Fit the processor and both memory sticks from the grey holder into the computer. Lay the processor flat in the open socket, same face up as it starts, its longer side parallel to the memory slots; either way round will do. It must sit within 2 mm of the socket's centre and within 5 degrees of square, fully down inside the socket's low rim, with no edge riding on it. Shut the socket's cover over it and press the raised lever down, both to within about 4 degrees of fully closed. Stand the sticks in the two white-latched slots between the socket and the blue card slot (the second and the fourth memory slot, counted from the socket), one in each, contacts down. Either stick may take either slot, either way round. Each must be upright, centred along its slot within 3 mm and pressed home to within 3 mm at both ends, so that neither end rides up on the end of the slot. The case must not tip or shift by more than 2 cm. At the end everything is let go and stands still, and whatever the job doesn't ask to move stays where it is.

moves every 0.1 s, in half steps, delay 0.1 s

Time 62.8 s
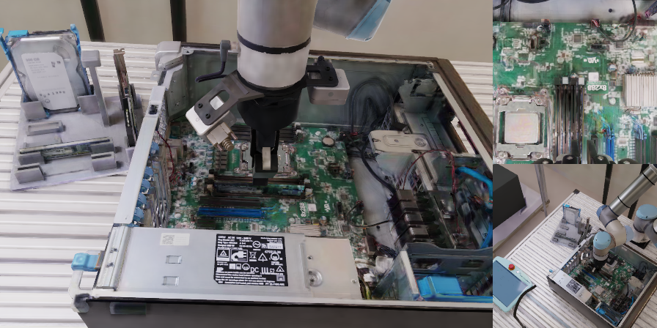C546 R513604342503600500499500400013

R440336521
R435298537
R441290552
R458322553
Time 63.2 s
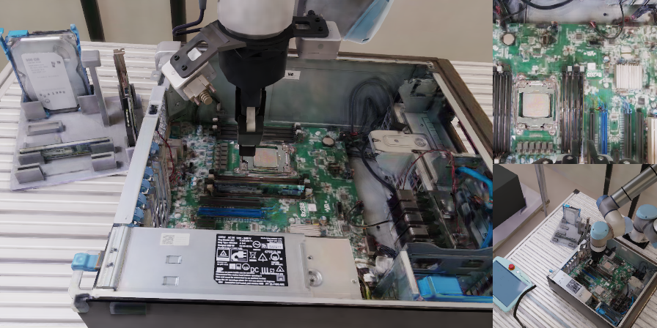C546 R506587343502600500499500400013

R474374543
R488424528
R495460516
R498482509
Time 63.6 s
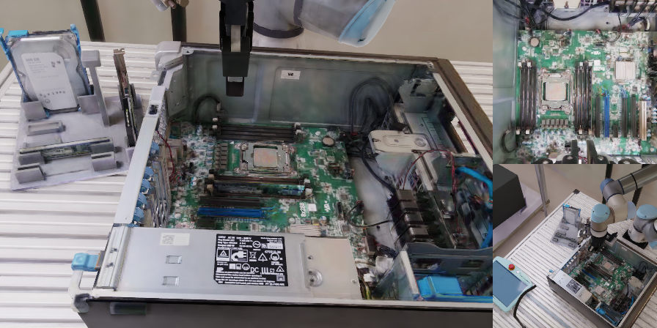C546 R502570349502600500499500400013

R500492503
hold
hold
hold
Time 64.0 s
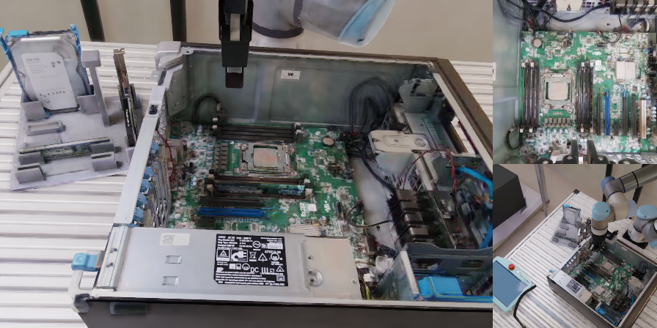C546 R502568349502600500499500400013

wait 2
R488500496499498502500
R454498487499494502500
R402494476500486503500
R341492468500478503500
R284492469500470503500
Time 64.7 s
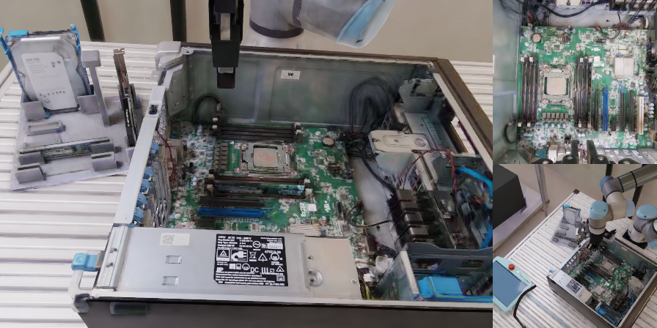C546 R497568348502600500502500400013

R243496477500464503500
R288498487500470503500
R278504503500470503500
R283508516500470503500
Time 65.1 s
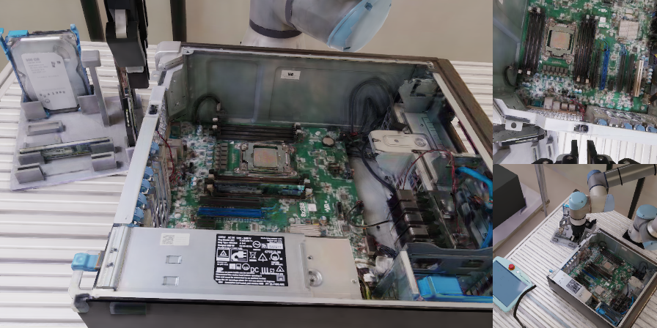C546 R468567344501600500516500401013

R291510525499472502500
R325510527499478502500
R379508521500484500500
R426506516500490500500
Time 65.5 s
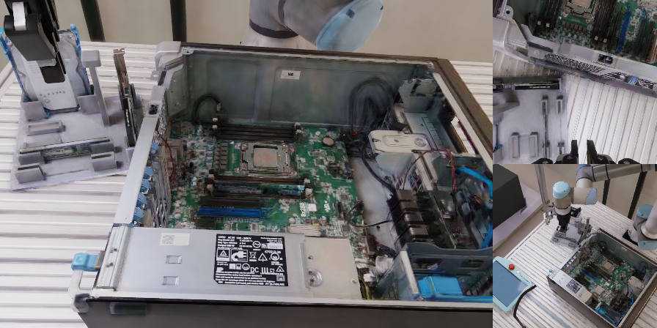C546 R448567347500600500526500403013

R461504507
R481504505
R490502503
R494502501
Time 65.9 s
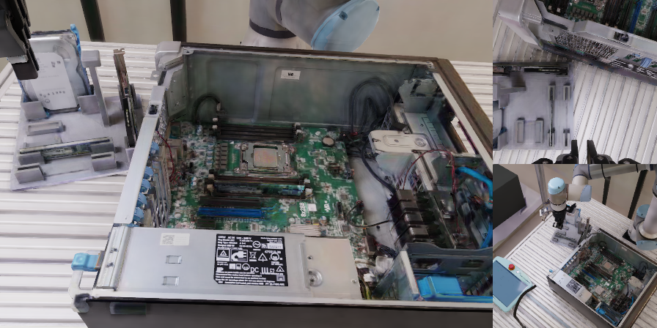C546 R441568348500600500529500404013

hold
hold
hold
hold
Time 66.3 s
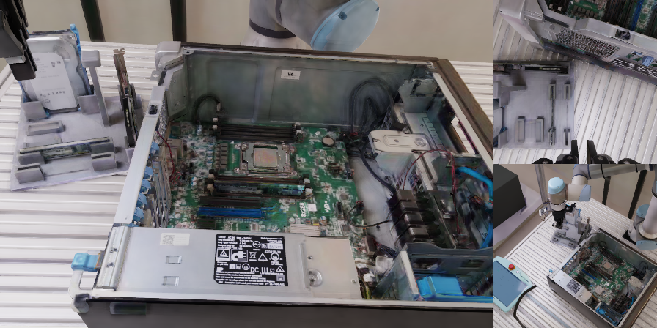C546 R440568348500600500529500404013

hold
R496518505
R483566518
R471630536
R467690561
R473724578
R484724587
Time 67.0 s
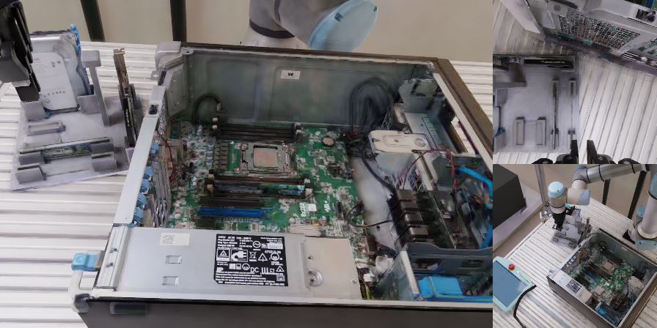C546 R437581351500600500529500404013

R497684577
R504626557
R507576536
R505540519
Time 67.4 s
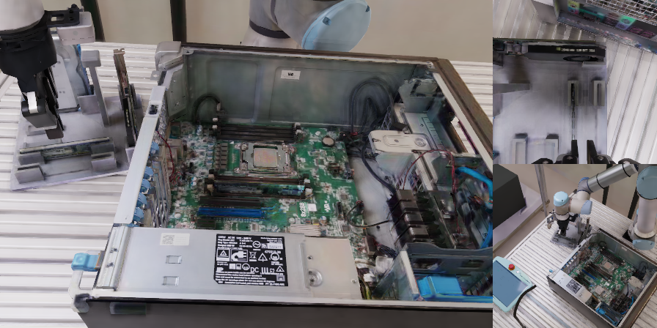C546 R436603360500600500529500404013

R504520511
R503510505
R502506504
R502502501
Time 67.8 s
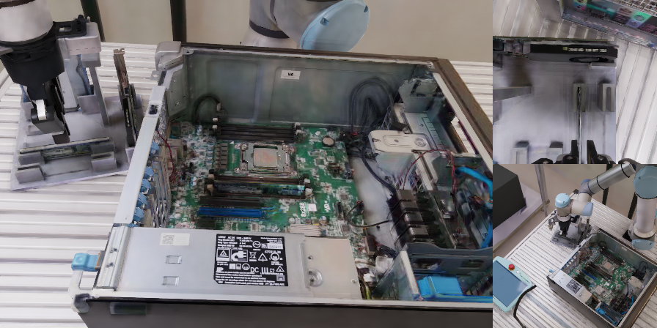C546 R436607362500600500529500404013

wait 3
R500508500
R500526500
R500534500
R500530500
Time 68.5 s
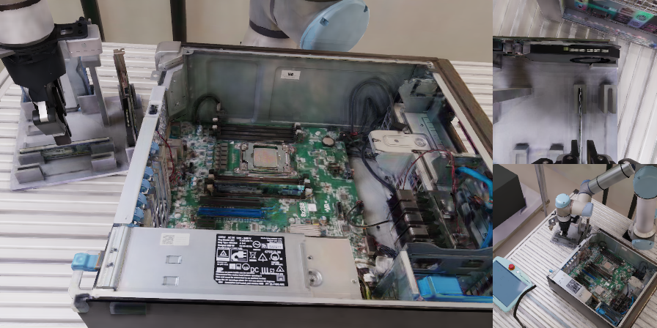C546 R436608362500600500529500404013

R500522500
R500512500
R500506500
hold
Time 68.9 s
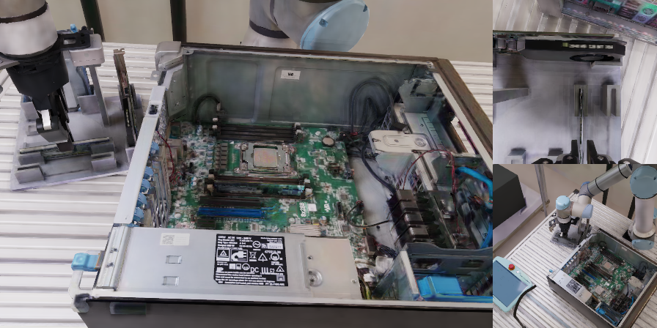C546 R436611362500600500529500404013

hold
hold
hold
hold
R500498500500500500487
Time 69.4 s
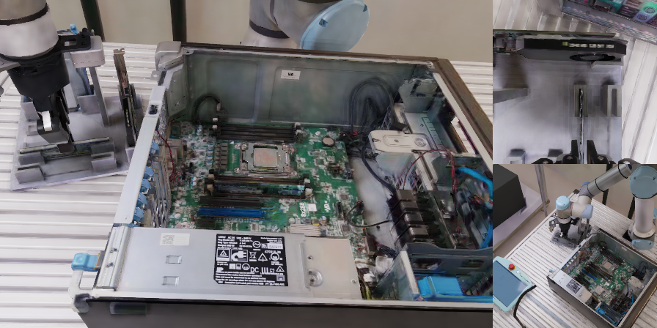C546 R436612362500600500529500404013

R500498500500500500487
R498498499500500500487
hold
hold
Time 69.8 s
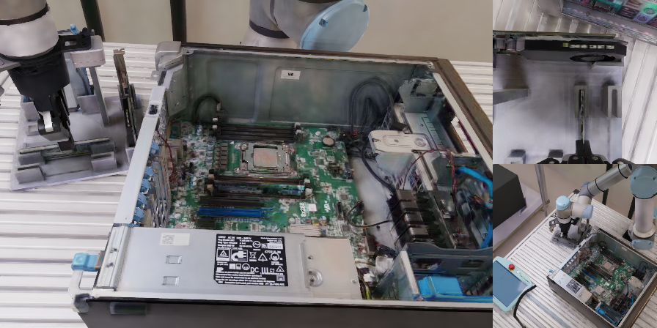C546 R436612362500600500529500404003

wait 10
R503488500
R503476500
R503476500
R500468500
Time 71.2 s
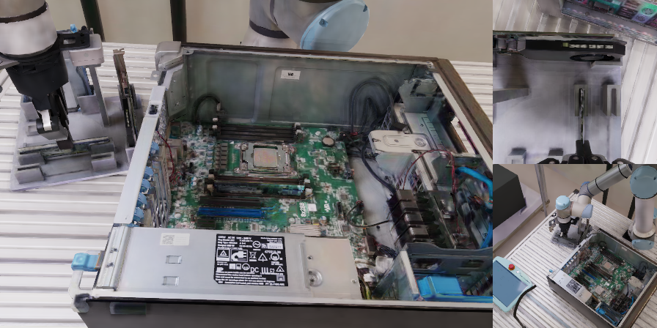C546 R436611362500600500529500404003

R500462500
R500470500
R499476502
R499486502
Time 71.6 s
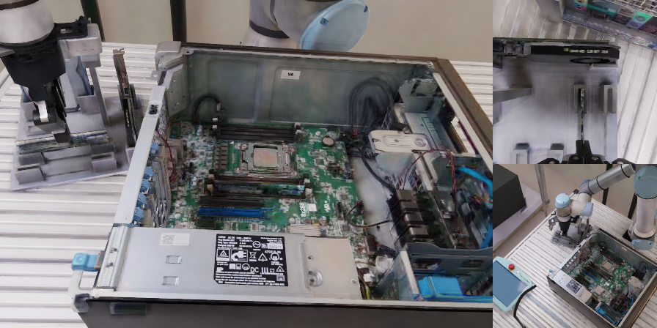C546 R436607362500600500529500404003

R499492502
R499496502
hold
hold
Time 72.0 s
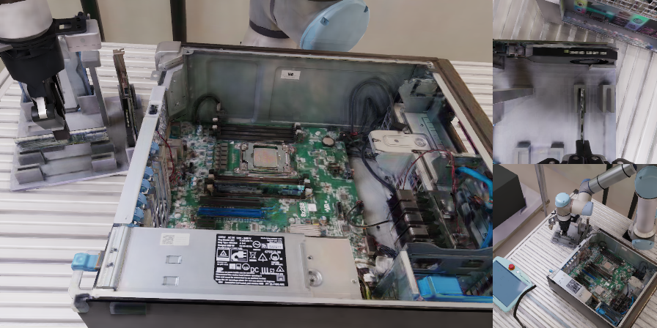C546 R436606362500600500529500404003

hold
R501488498
R505458491
R512414484
R524366476
R541324474
R557296476
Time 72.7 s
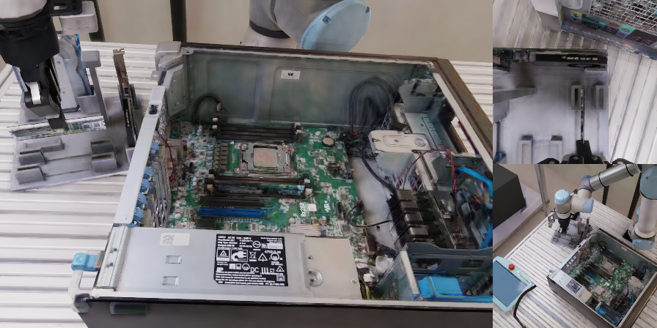C546 R437597360500600500529500404003

R571288482
R574304490
R565346495
R548396500
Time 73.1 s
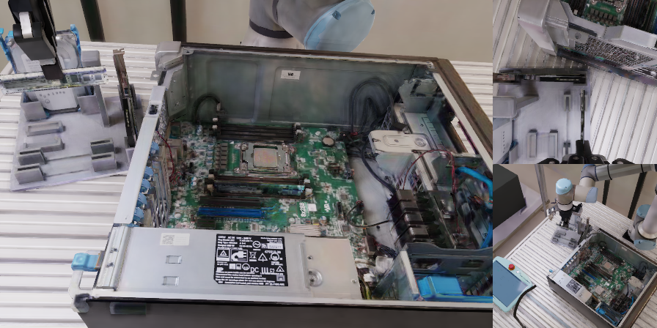C546 R444573358500600500529500404003

R531440499
R518470499
R508486499
R504494498
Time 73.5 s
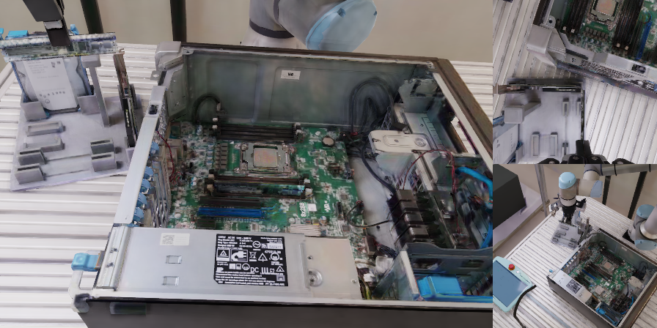C546 R449563358500600500529500404003

hold
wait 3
R512502494500502500497
R544500484500508500497
R592500468500516497497
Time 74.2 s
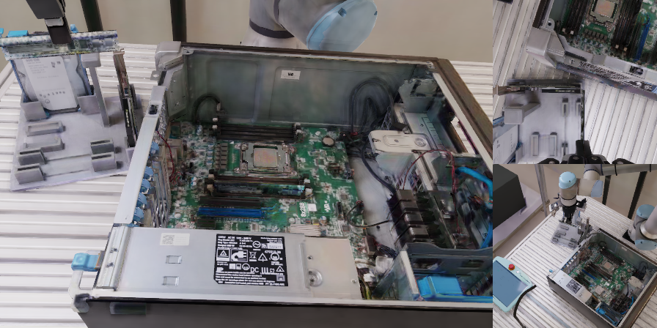C546 R449562358500600500529500404003

R646498458499524494497
R695500453499530494497
R730500458501536493497
R743502471502538491497
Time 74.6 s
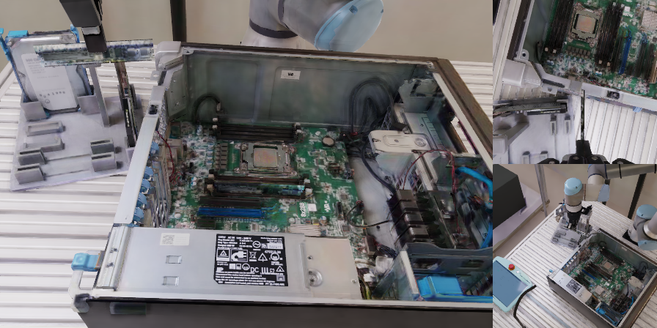C546 R464562353502600500520499402003

R736504486502538491497
R709506497503534492497
R662506506502526494497
R606504508502518497497
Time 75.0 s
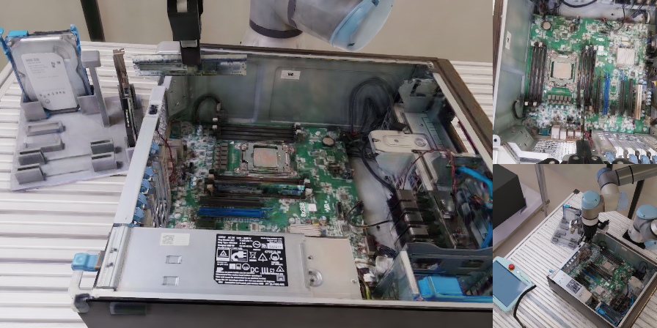C546 R492562350505600500505499400003

R563504507501510498497
R532504505
R516502502
R508502503
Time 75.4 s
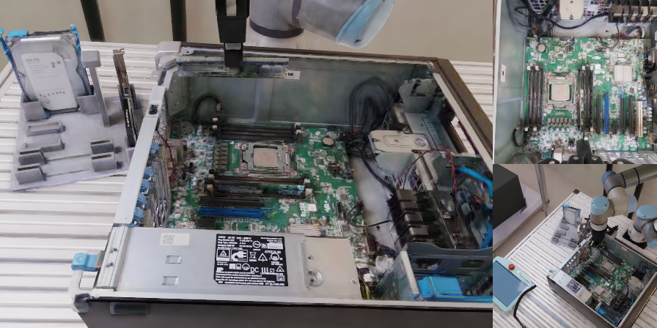C546 R502562350506600500499500400003

R504502501
hold
hold
hold
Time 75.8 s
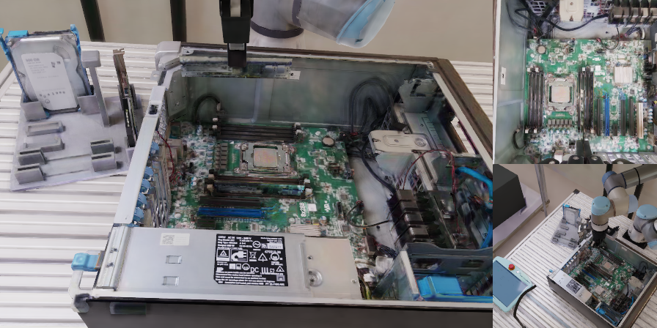C546 R503562351506600500499500400003

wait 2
R500512497
R504542488
R511586476
R524632470
R538670469
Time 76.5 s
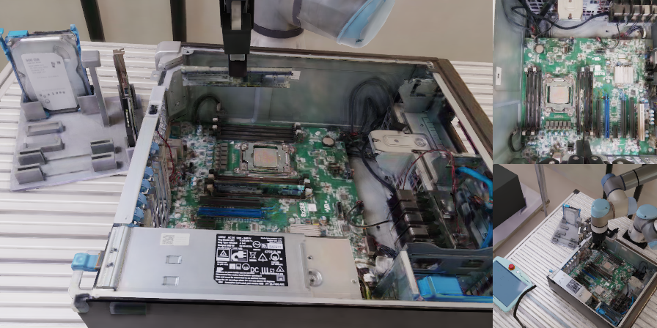C546 R503567349506600500499500400003

R551692477
R561692487
R562672499
R553634507
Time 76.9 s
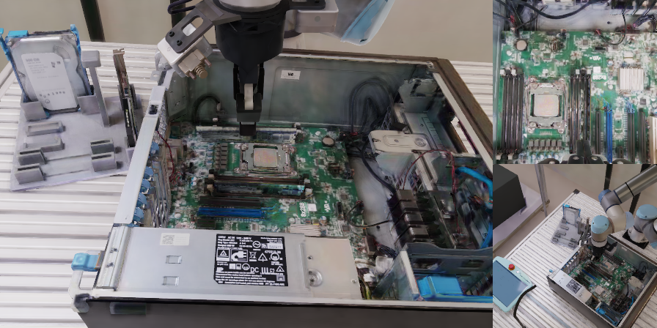C546 R508588346506600500499500400003

R538590507
R523552506
R512528504
R506514502
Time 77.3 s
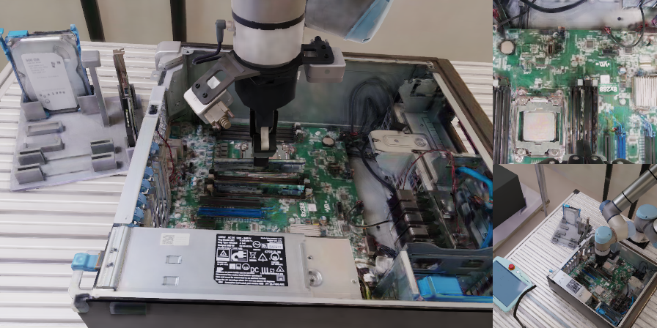C546 R513601347506600500499500400003

R503506500
hold
hold
hold
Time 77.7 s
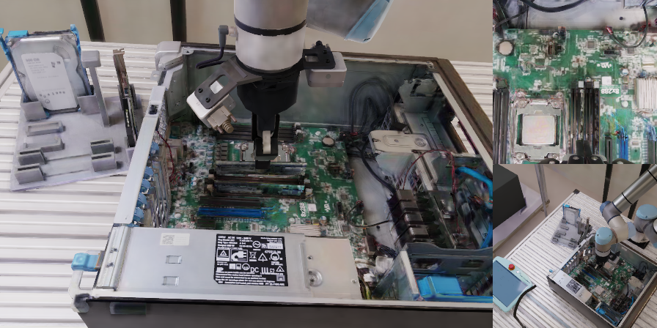C546 R514602347506600500499500400003

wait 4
R500502500
R500504500
R500506500
R500508500
R500510500
R500514503
R502516501
R500516503
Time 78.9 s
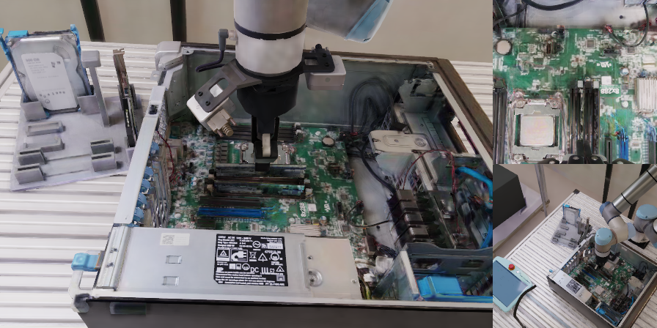C546 R514603347506600500499500400003

R502516501
R502514501
R502514501
R500514500
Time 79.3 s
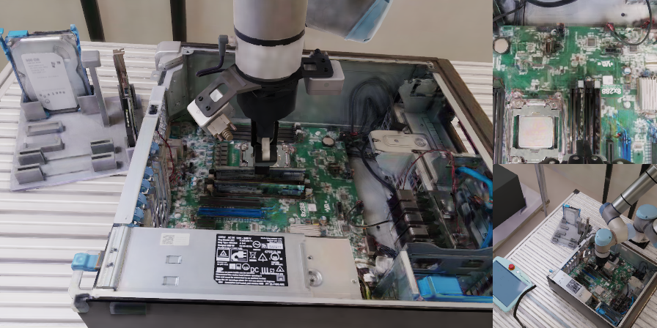C546 R514605347506600500499500400003

R500512500
R499512502
R499510502
R500508500
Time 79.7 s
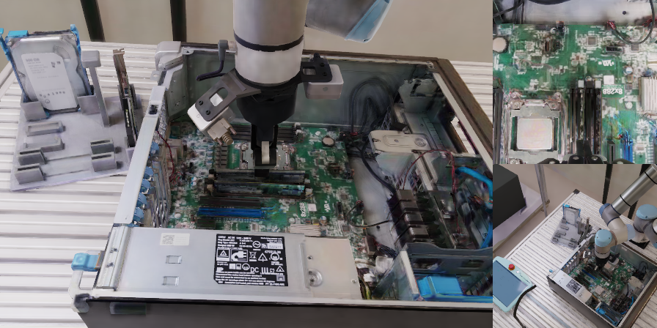C546 R514606347506600500499500400003

R500506500
R499504502
R496502502
R494502501
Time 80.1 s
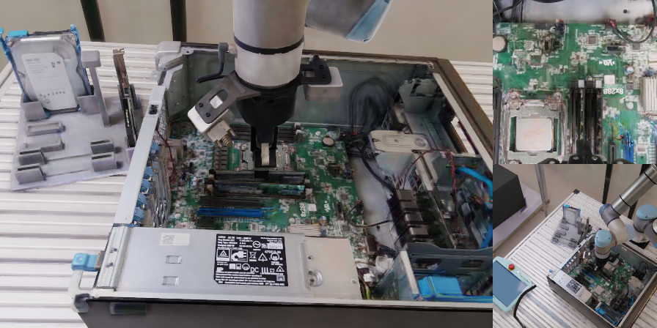C546 R514607347506600500499500400003

R494500501
R494502501
R497504500500500503497
R499504502
R499506502501500506497
R500506500499500507497
R500506500499500507497
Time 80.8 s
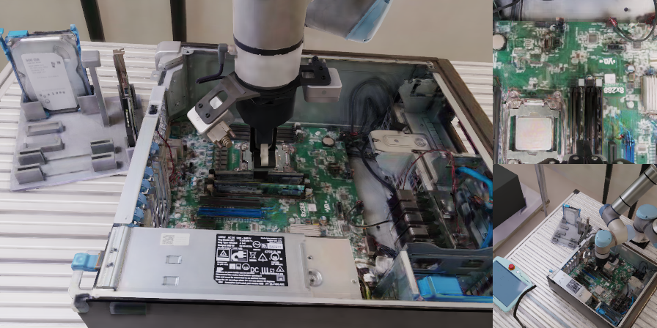C546 R514607347505600500499500400003

R500506500
R499504502
hold
hold
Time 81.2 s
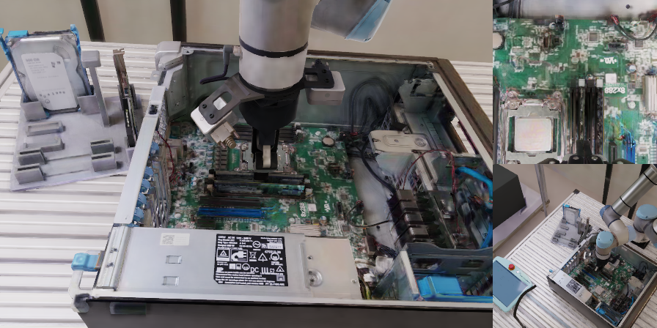C546 R514608347503600500499500400003

hold
hold
R497502500502500501514
hold
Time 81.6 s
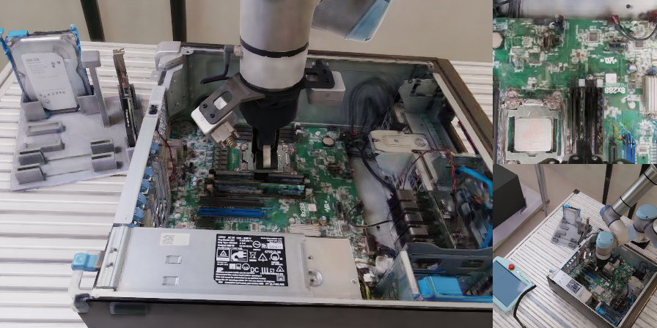C546 R514608347502600500499500400003

hold
hold
R500500500500500500494
R501498498500500500490
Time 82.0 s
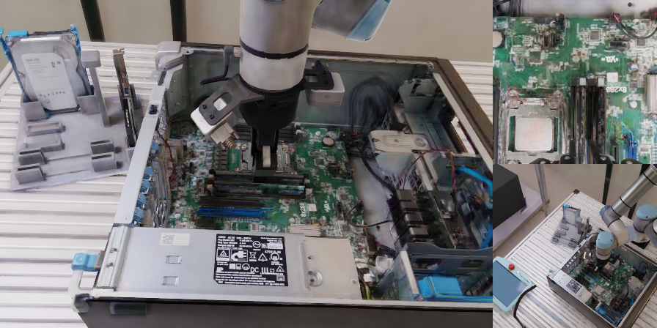C546 R514608347502600500499500400016

R501498498500500500490
R501498498500500500490
hold
hold
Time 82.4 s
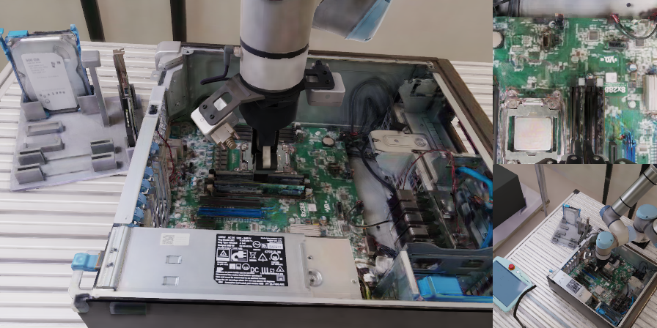C546 R514608347502600500499500400006

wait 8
R499492502
R499484502
R499478502
R498472499
R498476499
